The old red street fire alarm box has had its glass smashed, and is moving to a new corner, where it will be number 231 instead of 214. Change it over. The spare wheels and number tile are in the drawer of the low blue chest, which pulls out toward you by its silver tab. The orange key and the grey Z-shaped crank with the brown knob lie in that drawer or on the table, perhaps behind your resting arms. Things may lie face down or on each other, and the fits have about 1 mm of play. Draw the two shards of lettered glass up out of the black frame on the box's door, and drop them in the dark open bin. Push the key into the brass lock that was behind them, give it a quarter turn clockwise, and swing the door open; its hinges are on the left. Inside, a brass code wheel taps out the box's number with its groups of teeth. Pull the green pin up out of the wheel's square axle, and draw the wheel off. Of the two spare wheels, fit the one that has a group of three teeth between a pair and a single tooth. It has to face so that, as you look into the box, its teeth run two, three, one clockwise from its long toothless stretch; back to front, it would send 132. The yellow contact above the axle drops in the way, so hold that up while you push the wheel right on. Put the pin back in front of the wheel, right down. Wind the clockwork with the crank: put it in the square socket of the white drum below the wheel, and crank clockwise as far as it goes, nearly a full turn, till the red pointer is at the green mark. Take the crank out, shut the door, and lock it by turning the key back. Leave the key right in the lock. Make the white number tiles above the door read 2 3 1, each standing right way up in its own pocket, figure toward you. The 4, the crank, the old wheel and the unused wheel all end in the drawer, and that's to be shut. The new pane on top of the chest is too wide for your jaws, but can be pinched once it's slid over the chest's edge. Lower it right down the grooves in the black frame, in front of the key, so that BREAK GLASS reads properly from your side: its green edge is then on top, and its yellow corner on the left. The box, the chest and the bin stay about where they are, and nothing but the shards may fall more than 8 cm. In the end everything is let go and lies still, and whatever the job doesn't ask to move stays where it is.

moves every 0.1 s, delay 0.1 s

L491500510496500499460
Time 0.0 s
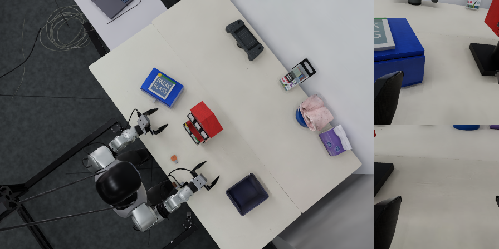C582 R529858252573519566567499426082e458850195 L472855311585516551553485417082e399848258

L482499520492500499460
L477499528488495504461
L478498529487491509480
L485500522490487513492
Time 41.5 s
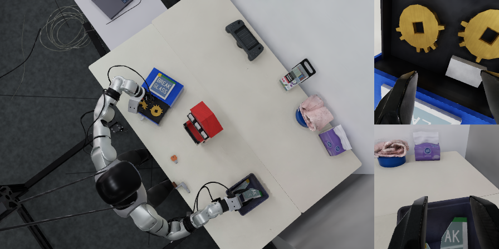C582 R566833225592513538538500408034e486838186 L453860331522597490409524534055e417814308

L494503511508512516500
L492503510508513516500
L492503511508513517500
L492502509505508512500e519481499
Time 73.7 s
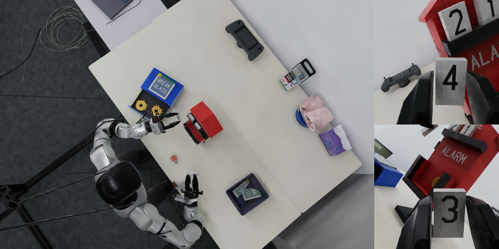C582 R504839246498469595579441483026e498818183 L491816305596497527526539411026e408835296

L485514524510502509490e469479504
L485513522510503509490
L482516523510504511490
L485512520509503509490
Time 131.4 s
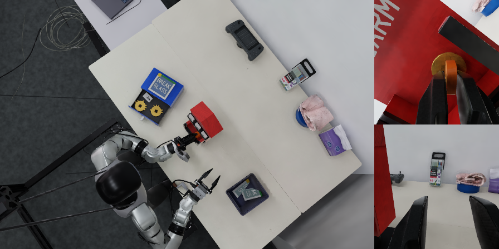C582 R530825247566485574575499434034e479831172 L511841288589491545530586458007e433844284

L500499500519499513493
L500499500520500513493
L500499500520500513493
L500499500520500512493
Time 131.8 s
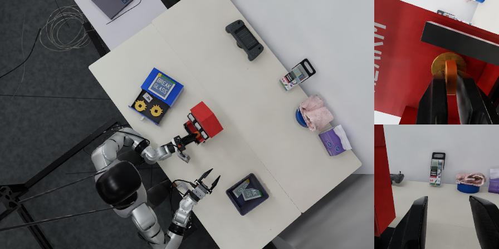C582 R530825247566485574575499434034e479831172 L511841288590496543514597480007e436840287

L500499500519499512493
L500499500519499512493
L500499501516499510493
L500499501513500507493
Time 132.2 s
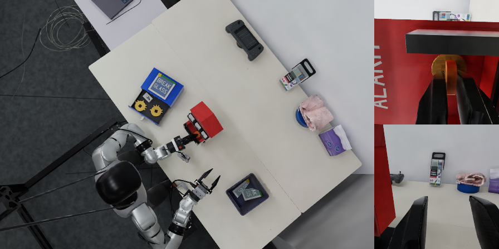C582 R529825247566485574575499434034e479831172 L511841288590501544500600499007e440836290

L500499501507500504493
L500498501503500501493
L500498501
L501498501
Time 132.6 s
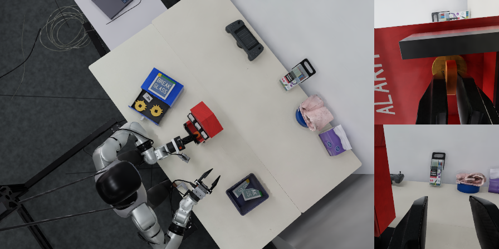C582 R529825247566485574575499434034e479831172 L511841288590502543495600507007e442833291

L501498501
L501498501
L501498501
L501498501
hold
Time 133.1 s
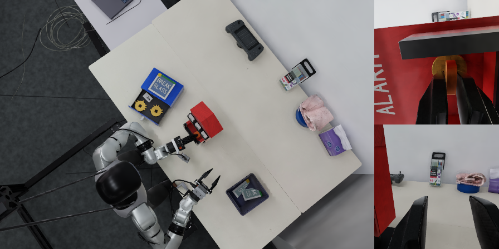C582 R529825247566485574575499434034e479831172 L511841288590502543494600508007e442833291

hold
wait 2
L496499499500508500493
L493499498500515500493
L489499495500522500493
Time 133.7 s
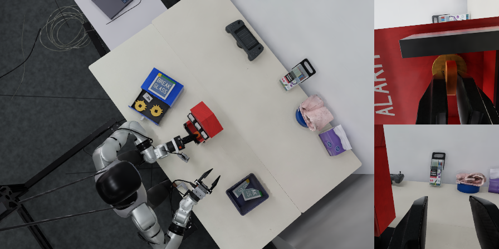C582 R529825247566485574575499434034e479831172 L511841288594502535495600508007e438831295

L488499494500523499493
L486499494500523499493
L485499495500522500493
L490499496499515500493
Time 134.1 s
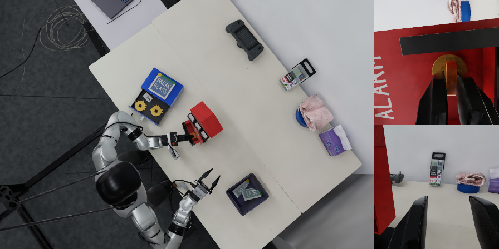C582 R529825247566485574575499434034e479831172 L506841286600502507498599510007e428826303

L491500497499513500493
L491500500499512500493
L490499500499513500493
L494500500499509500493
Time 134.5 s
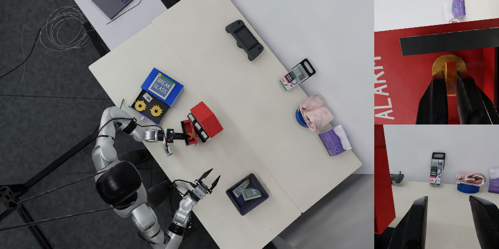C582 R529825247566485574575499434034e479831172 L502841286600502492499600510007e422821306

L494500500499506500493
L493499501500505500493
L491499501500505500493
L492499501500505499493
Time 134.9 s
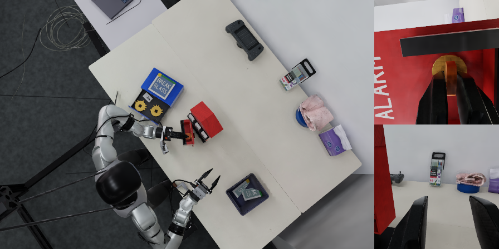C582 R529825247566485574575499434034e479831172 L500841286599502484499600510007e420818307

L496499501
L498500502
hold
hold
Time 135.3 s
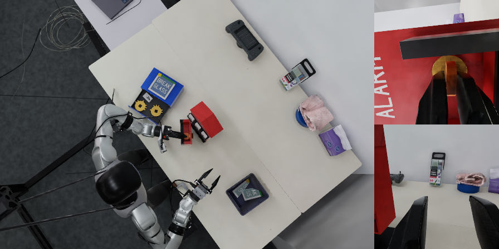C582 R529825247566485574575499434034e479831172 L499841286598501481500600510007e419817307

hold
hold
hold
hold
R492499510500492501466 L500499501500499500521
